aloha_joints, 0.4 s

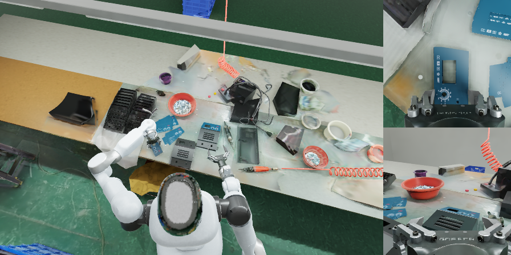R joints -105 72 31 128 12 -14 -1, 422 -215 154, 95 16 -27, 17 -98 2, 102. L joints 7 -48 48 -79 -156 26 -79, 506 215 16, -1 2 -100, 41 -91 -2, 60. Camera -82 -32 1408, 47 -2 -88, -6 -100 -1
[0.115, -0.845, 0.836, -1.373, -2.718, 0.454, -1.385, 0.59, -1.831, 1.251, 0.539, 2.230, 0.213, -0.251, -0.026, 1.00]

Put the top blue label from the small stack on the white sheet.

[0.085, -0.789, 0.805, -1.435, -2.778, 0.372, -1.451, 0.54, -1.831, 1.251, 0.539, 2.230, 0.213, -0.251, -0.026, 1.00]
